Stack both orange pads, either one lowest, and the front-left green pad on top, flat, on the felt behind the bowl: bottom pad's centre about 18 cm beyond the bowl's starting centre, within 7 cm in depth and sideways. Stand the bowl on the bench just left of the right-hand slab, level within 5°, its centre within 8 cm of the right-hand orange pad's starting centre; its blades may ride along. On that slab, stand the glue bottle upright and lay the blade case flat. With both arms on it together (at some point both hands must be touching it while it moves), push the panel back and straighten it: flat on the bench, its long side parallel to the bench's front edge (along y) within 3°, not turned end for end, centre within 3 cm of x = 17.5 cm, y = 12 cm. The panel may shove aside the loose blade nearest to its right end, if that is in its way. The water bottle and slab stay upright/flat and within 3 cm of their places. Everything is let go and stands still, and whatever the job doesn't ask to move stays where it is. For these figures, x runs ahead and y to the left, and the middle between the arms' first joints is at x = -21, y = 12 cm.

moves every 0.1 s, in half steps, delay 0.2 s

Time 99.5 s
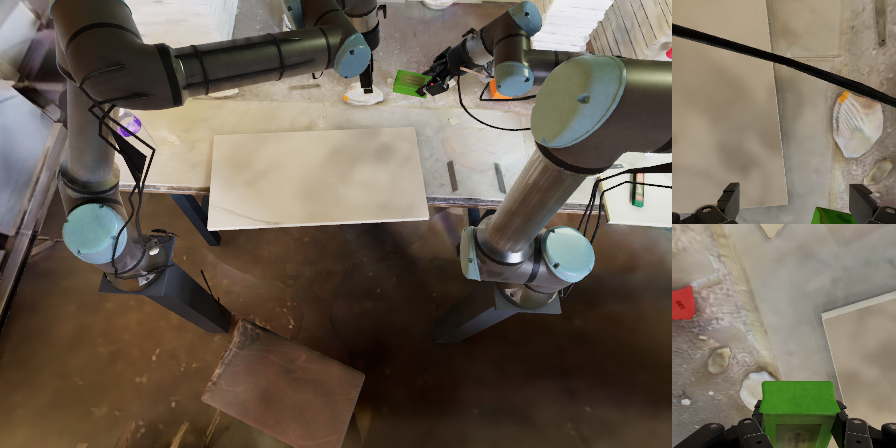C567 R568723453446582519465499406054 L527708440517598500504500600088

R722558607501616492490
R729550596506618498490
R730540582510618501490
R725532566512614505490
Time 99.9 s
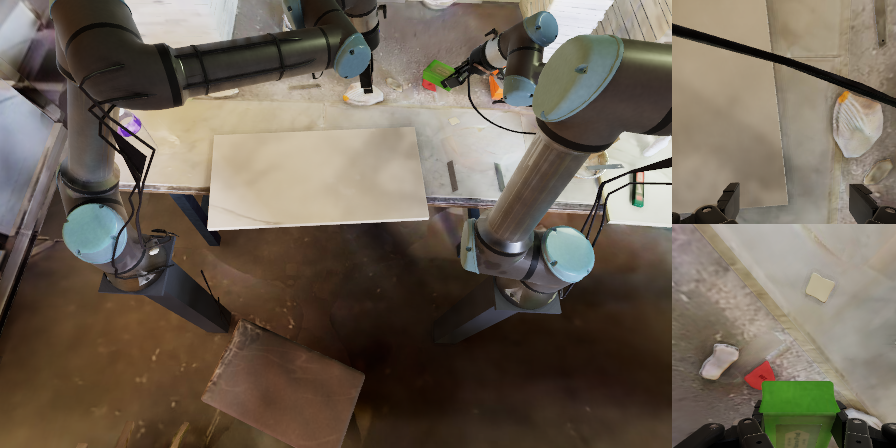C567 R593731468464585540427501432054 L527708440517598500504500600088

R712522549517608507490
R693516535517598509490
R668510522517584509490
R637506512517568507490
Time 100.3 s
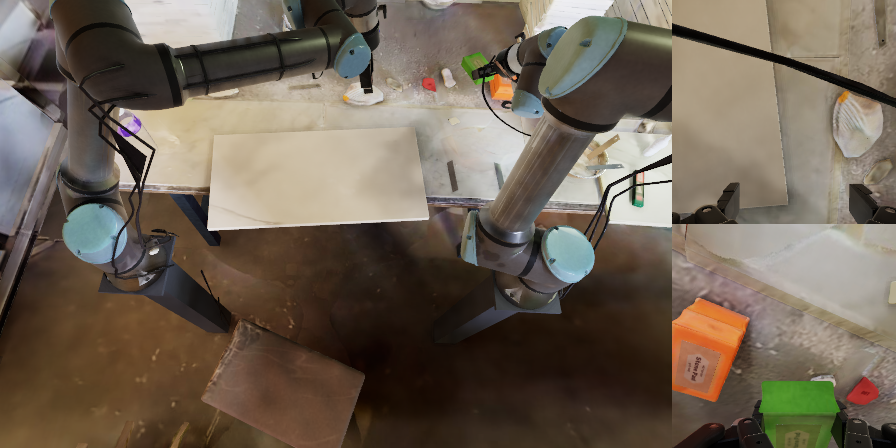C567 R619734476486581556404503472054 L527708440517598500504500600088

R601504507512550505490
R564502502508532503490
R536502499504518502490
R518502499502510502490
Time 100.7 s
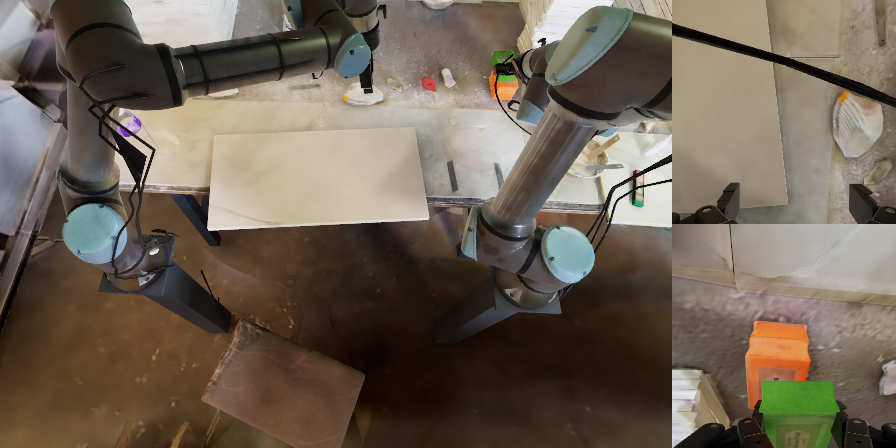C567 R636734477501577564400501500054 L527708440517598500504500600088

R508504499
R504504498
R502504498
R502504498
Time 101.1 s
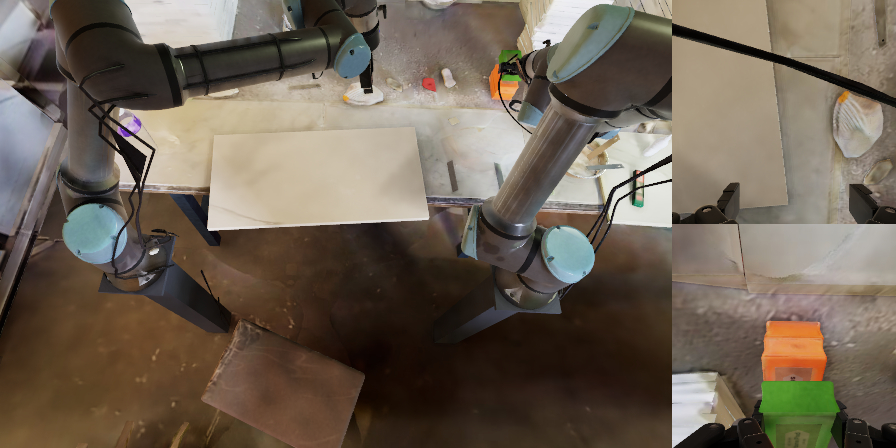C567 R637734477502577564400500503054 L527708440517598500504500600088

hold
hold
hold
hold
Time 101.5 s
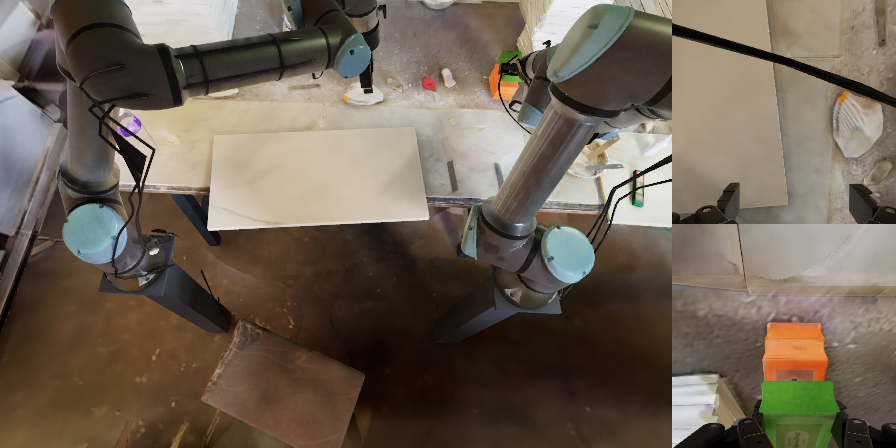C567 R637735477502577564400500504054 L527708440517598500504500600088

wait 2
R498508500
R498516500
R498522500
R498526500
R498524500
R500522500
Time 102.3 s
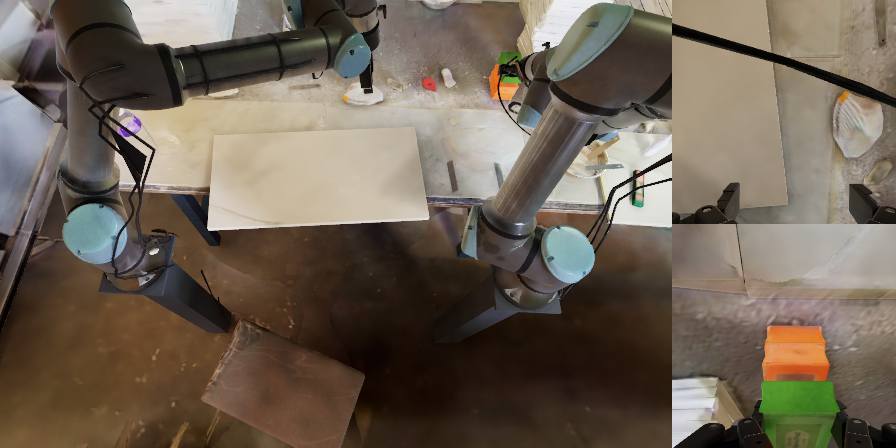C567 R637737477502577564400500504054 L527708440517598500504500600088

R500518500
R498514500
R498508500
R498506500
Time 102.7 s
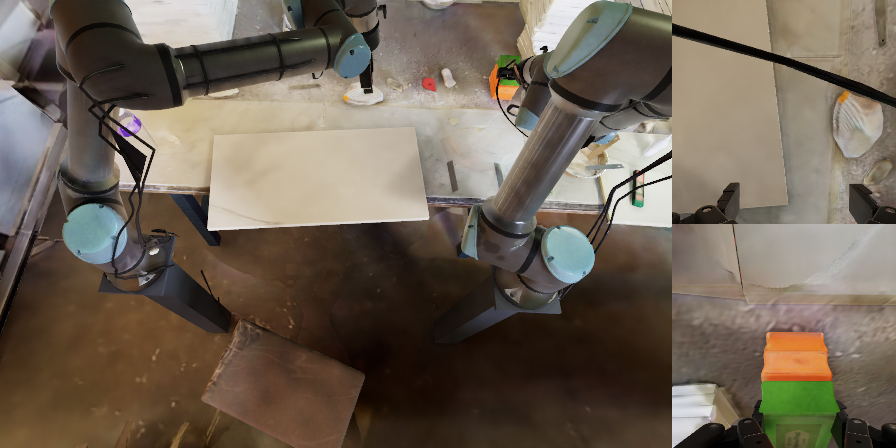C567 R637739477502577564400500504054 L527708440517598500504500600088

R498502500500500500523
R498500500500500500523
R498500500500500500523
R500498500500500500523
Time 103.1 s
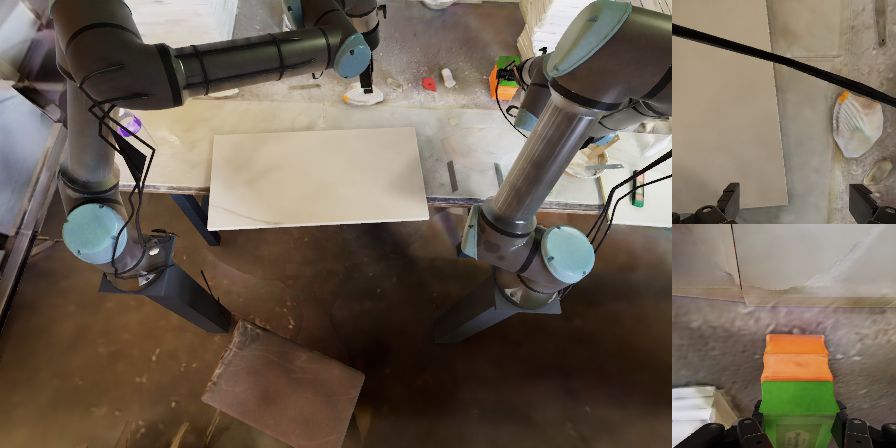C567 R637740477502577564400500503054 L527708440517598500504500600088

R500486500500500500523
R500474500500500500509
R500462500
R500456502
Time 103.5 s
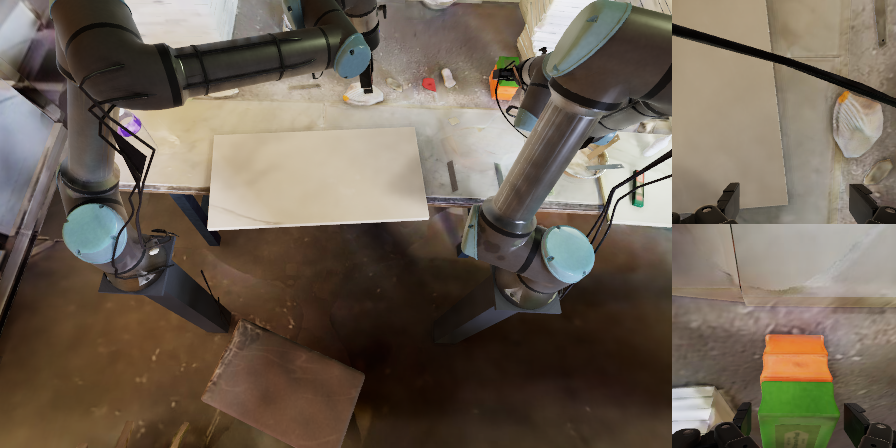C567 R637740477502577564400500503077 L527708440517598500504500600088

R500452502500500500460
R502450502500500500460
R502448502500500500460
R502446502
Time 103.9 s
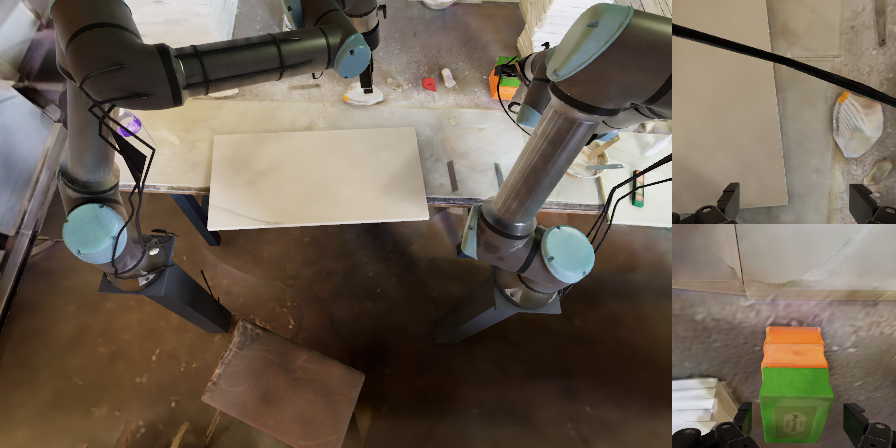C567 R637734477502577564400500503072 L527708440517598500504500600088

R502446502502500500460
R502458502502500500460
R502470502502500500460
R502480502500500500463
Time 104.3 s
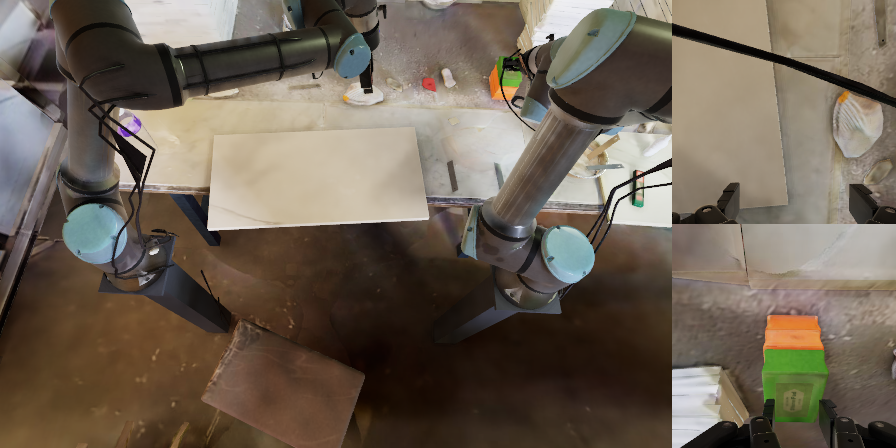C567 R637728477502577564400500503034 L527708440517598500504500600088

R502488502500500500467
R502492502500500500478
R502496502500500500492
hold
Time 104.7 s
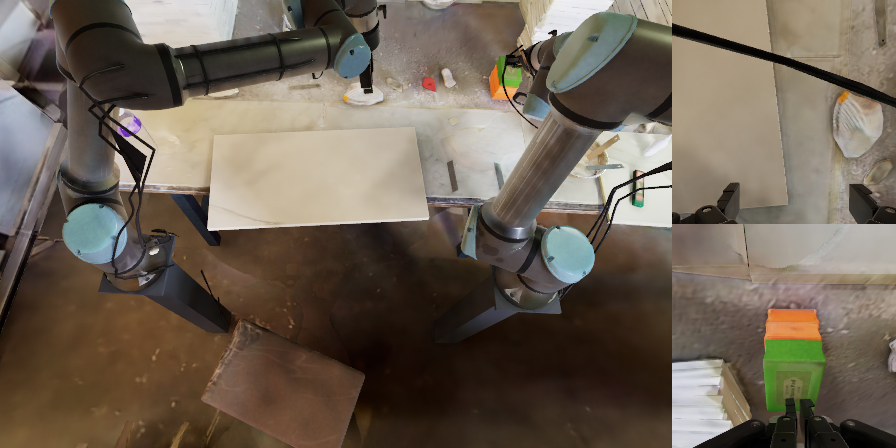C567 R637726477502577564400500503000 L527708440517598500504500600088

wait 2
R500504498
R498504498
R498504498
R498504498
R498504498
hold
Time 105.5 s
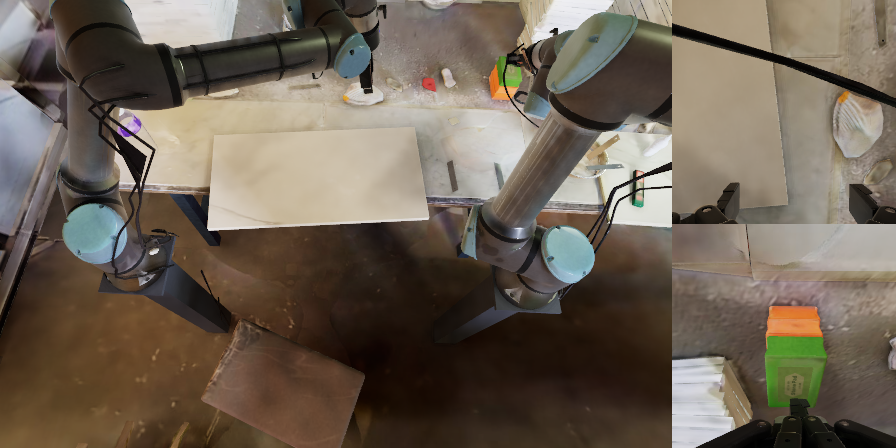C567 R637726477502577564400500503000 L527708440517598500504500600088

hold
R486502497
R451506487494498504500
R398512469489496511500
R333518442481494517500
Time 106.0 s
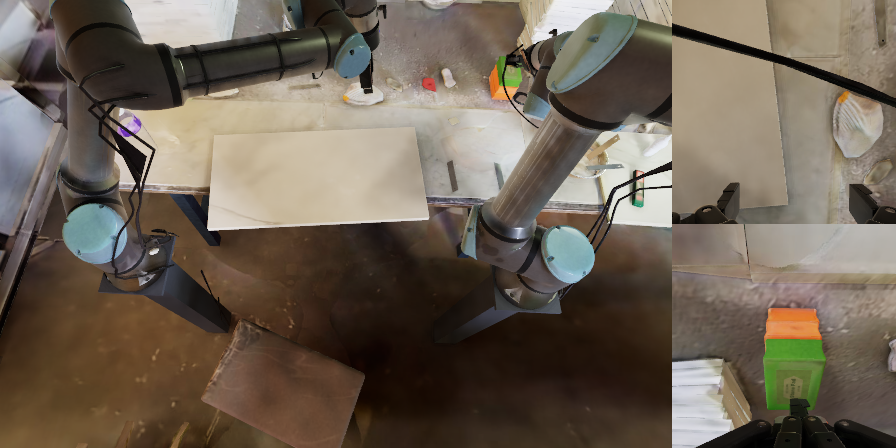C567 R636727477502577564400500503000 L527708440517598500504500600088

R271524406471490522500
R308520417475492518500
R275526381469492518500
R250532339463490517500
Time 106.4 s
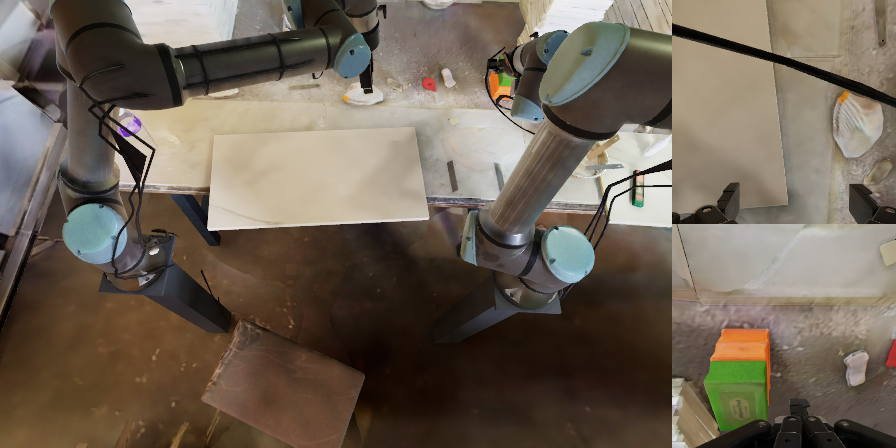C567 R613730468493583556400492500000 L527708440517598500504500600088

R298526362469492512500
R275532315463492511500
R340522357470494508500
R318528306464492505500
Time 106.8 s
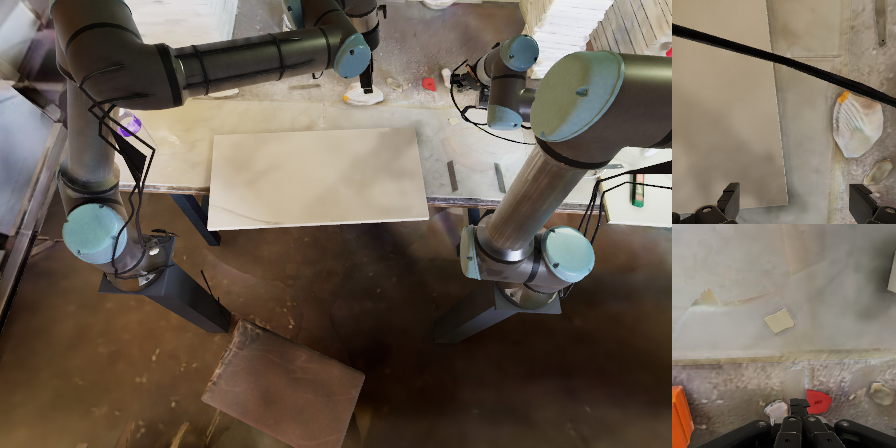C567 R589733453487588545401486498000 L527708440517598500504500600088

R367520349472494502500
R351526292466492498500
R350530244462492495500
R383524284468494494500
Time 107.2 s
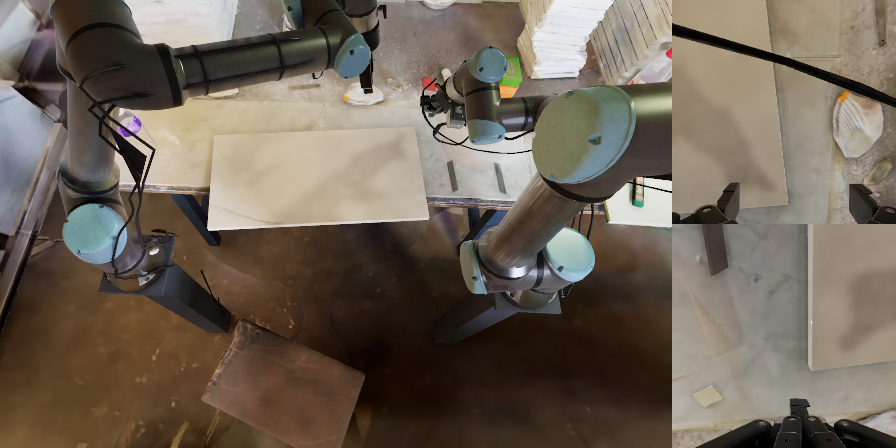C567 R569736433484593532401484498000 L527708440517598500504500600088

R392526247465492490500
R415528229465492484500
R439522284473494486500
R458522270473494482500
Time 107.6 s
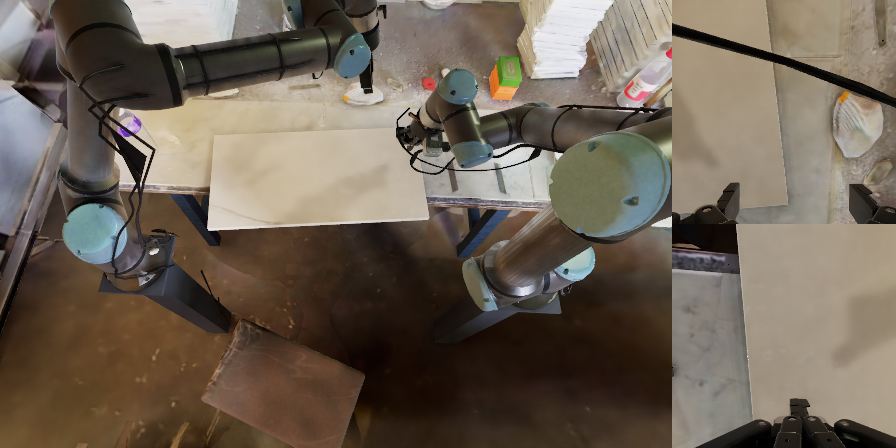C567 R553740404486597517401486497000 L527708440517598500504500600088

R478520277477494480500
R493518282479494479500
R504514305482494479500
R510510351487494483500
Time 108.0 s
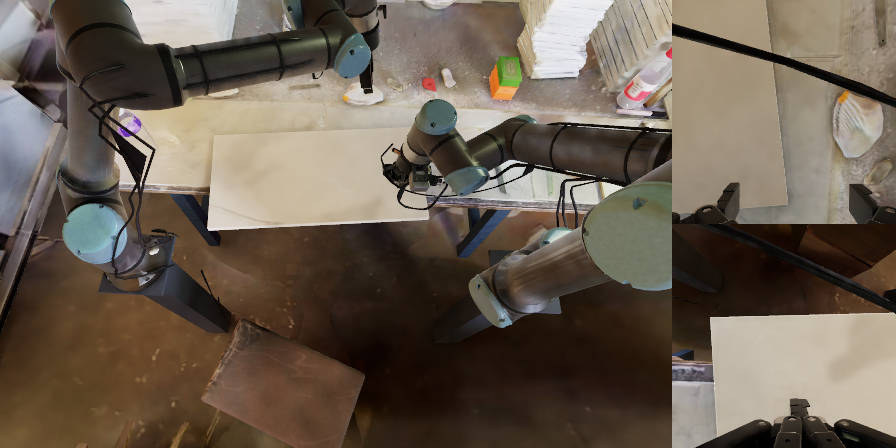C567 R548743376493600505400493495000 L527708440517598500504500600088

R511506403491496489500
R508502443495498492500
R504500472
R503500486
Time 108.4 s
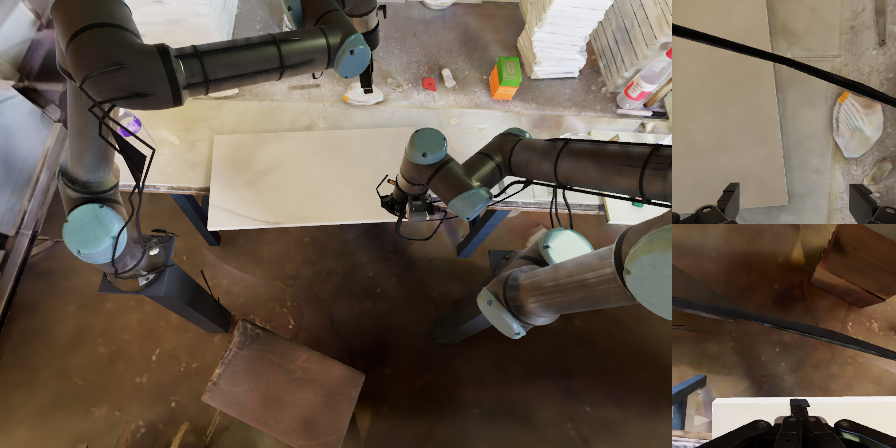C567 R549744359499600500400499493000 L527708440517598500504500600088

R502500494
hold
hold
hold
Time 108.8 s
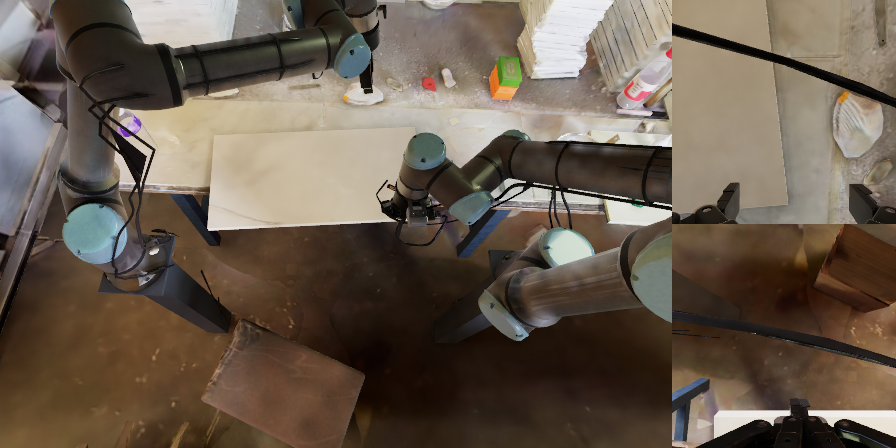C567 R549744357501600500400500493000 L527708440517598500504500600088

L500500498498498500500
L499498488498496500500
L496496474498492500500
L493494458496486502500
L488490437496482502500
L482486421494476502500
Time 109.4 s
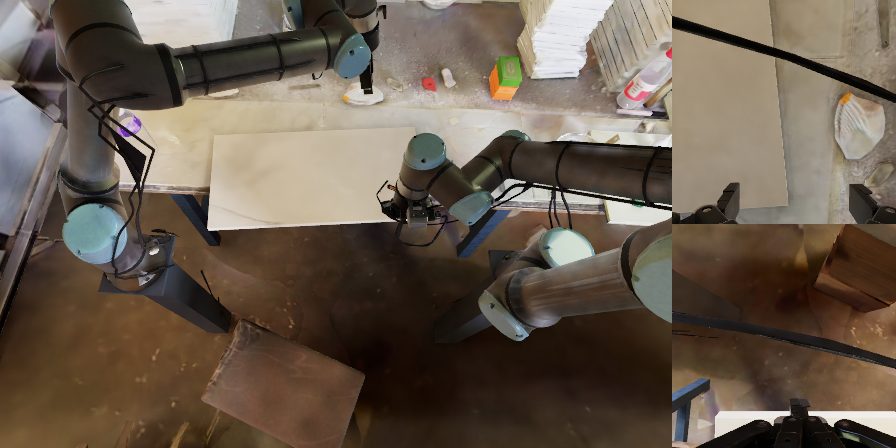C567 R549744357501600500400501493000 L527708438517599499501501600088

L477486403494472502500
L470486388492466505500
L461486374492462505500
L452488363492458507500
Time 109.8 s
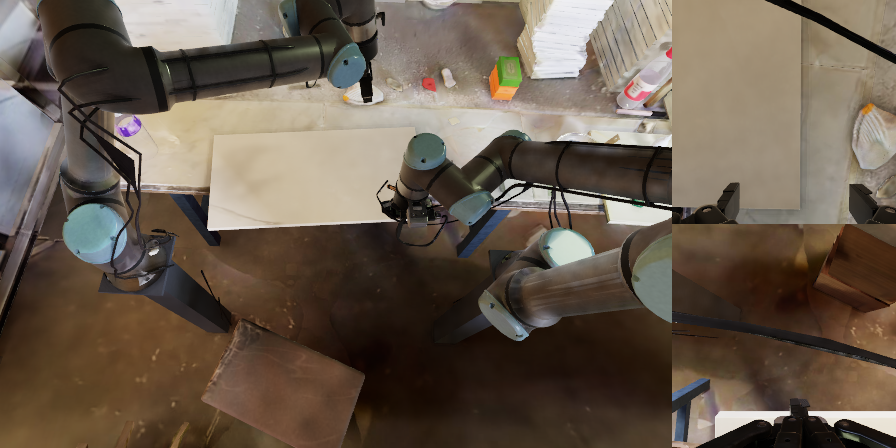C567 R549744357501600500400501493000 L524707427515599498489504599088

L442490356492454507500
L431494348492450507500
L421500343492446507500
L409504340492442507500
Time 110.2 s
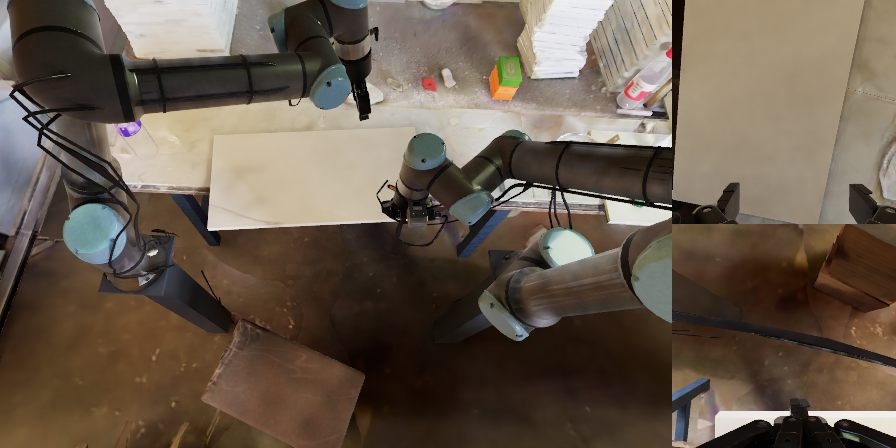C567 R549744357501600500400500493000 L519706412513599498473506596088

L399512341493440509500
L389518343493438509500
L379526346493438509500
L369532353493436509500
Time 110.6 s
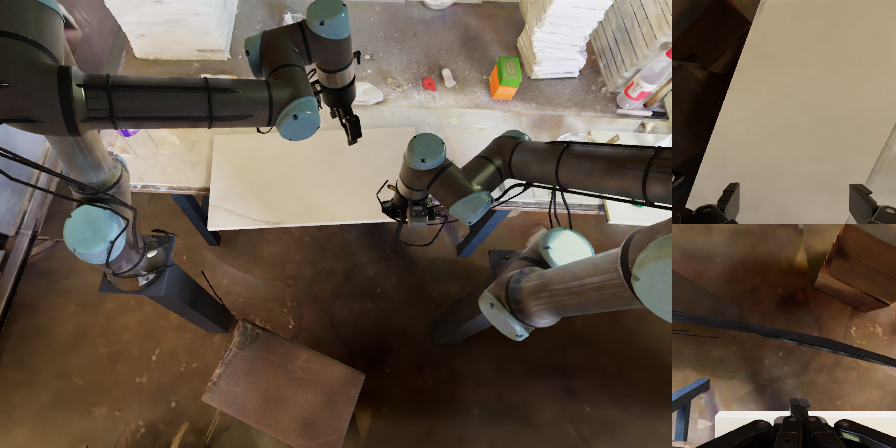C567 R549744357501600500400501493000 L508706393511599497450508586088

L362540361495436508500
L357546370495436508500
L353554380497436508500
L350560390497436508500
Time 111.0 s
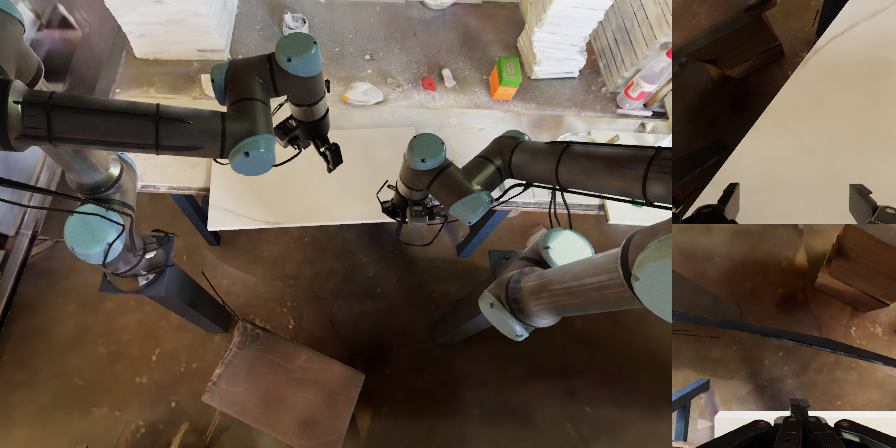C567 R549744357501600500400500493000 L492710375508600497429508570088

L349568402499436508500
L349572412499438508500
L354576424501438508500
L359580436500442506500
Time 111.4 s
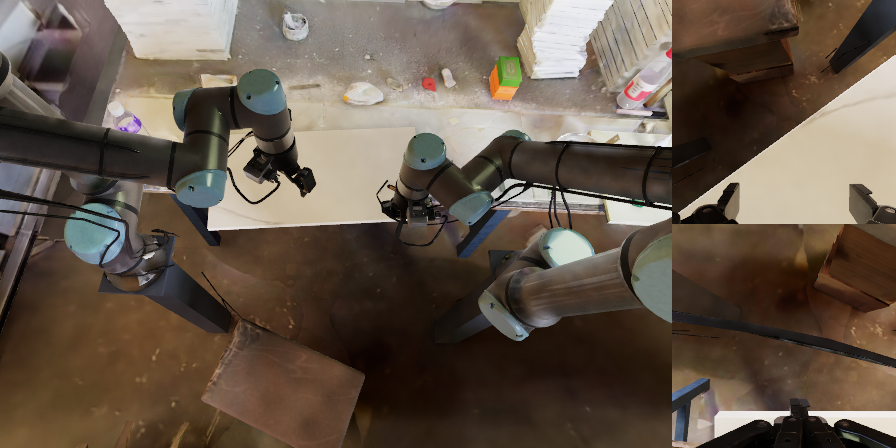C567 R549744357501600500400500493000 L474718362505600497413506548088

L364582445500444506500
L373582455500446506500
L381580464502450504500
L392578472502454504500
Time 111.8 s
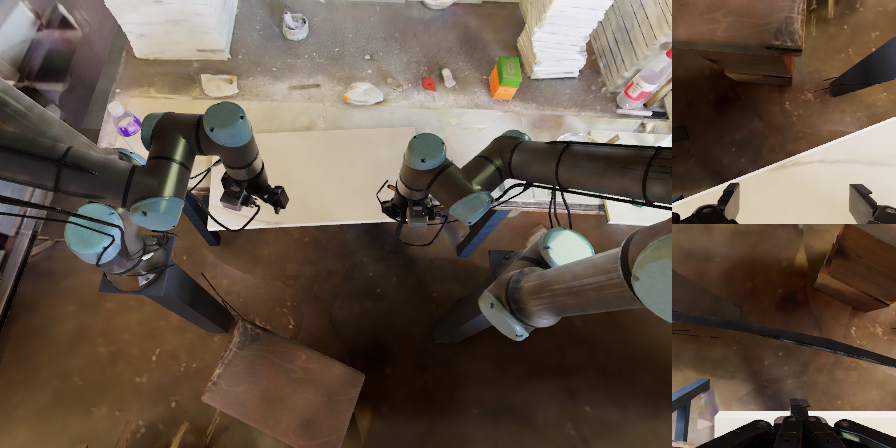C567 R549744357500600500400500493000 L457727354502600498403503525088

L402572479502458504500
L413568484502462504500
L425560489502468502500
L437552492502474502500
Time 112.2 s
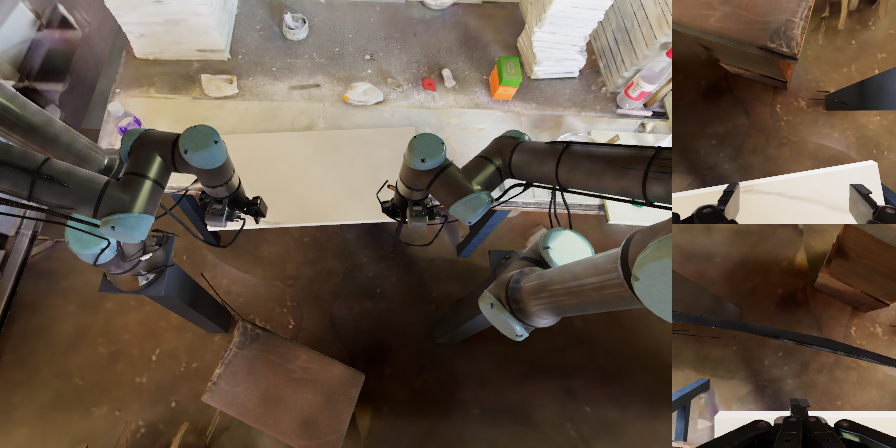C567 R549744357500600500400500493000 L444736351501600499400501506088

L452542495502480502500
L466530496500486500500
L480518497500490500500
L488510499
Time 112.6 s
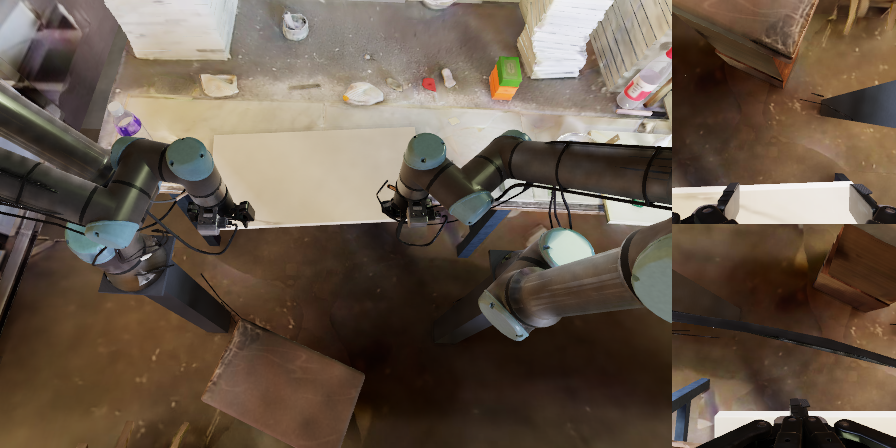C567 R549744357500600500400500493000 L437742350500600500400500495088

L494506498
L498502498
hold
hold
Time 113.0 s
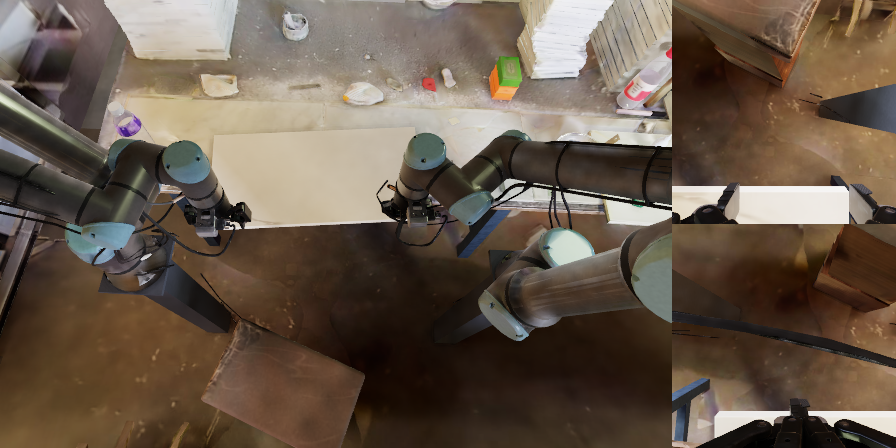C567 R549744357500600500400500493000 L435743350500600500400500493088

hold
hold
R498510498 L498510498500500500460
R498520494 L498520494500500500460
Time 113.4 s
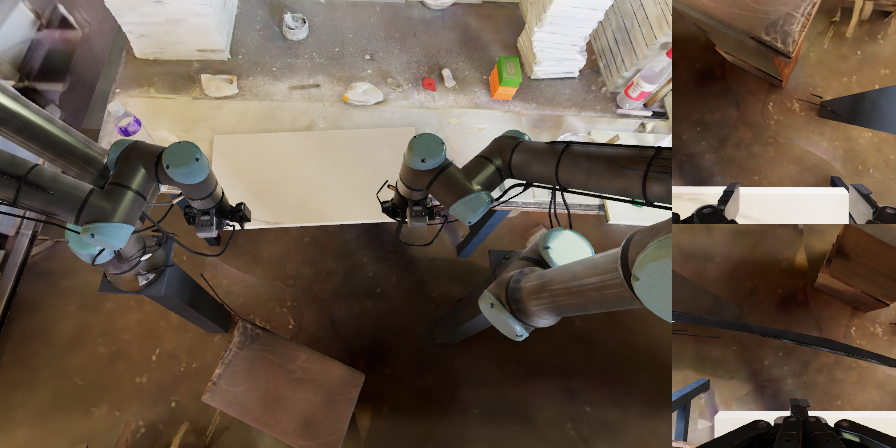C567 R549744357501600500400500493000 L435743349500600500400500493088

R496528494 L498530494500500500460
R497536492 L498536494
R500538494 L498538496500500500460
R500538494 L498536496500500500460
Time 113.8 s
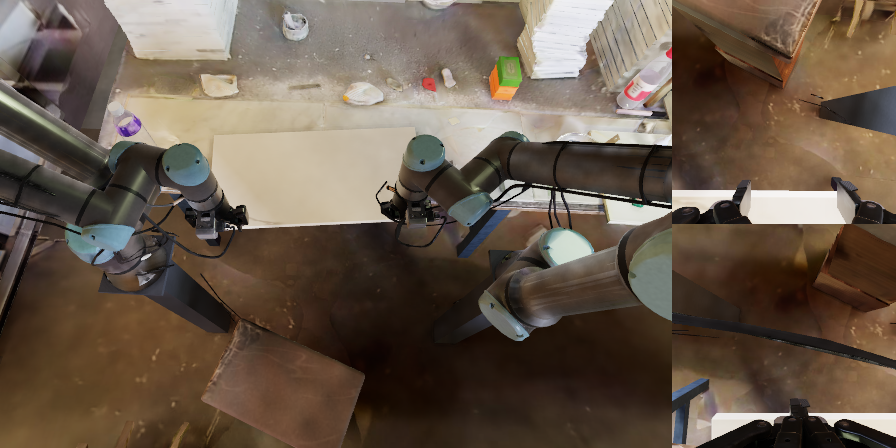C567 R549747357500600500400500493000 L435746349500600500400500493053

R500538496 L498536498500500500460
R500538498 L498536498500500500460
R502534498 L498534500500500502467
R502530498 L500530500500500502482
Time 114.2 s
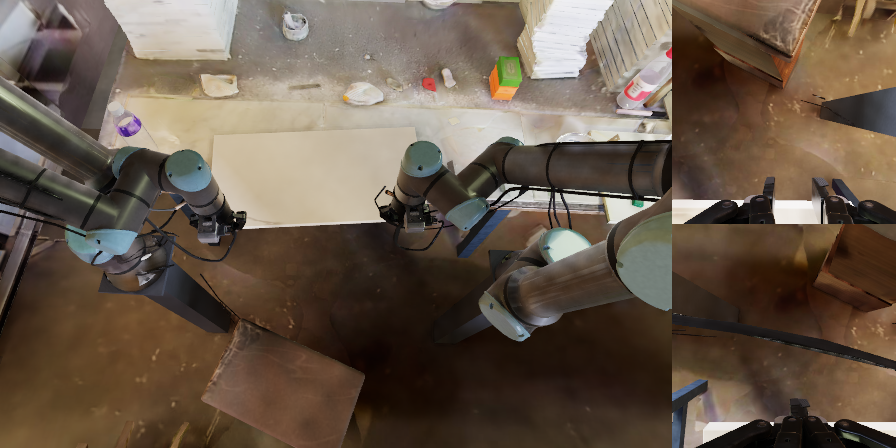C567 R549751356500600500400500493000 L435750348500600500400500493019

R500522506 L499522508500500502492
R501516512 L499514514500500500493
R501510516 L497508518
R501506518 L497504520
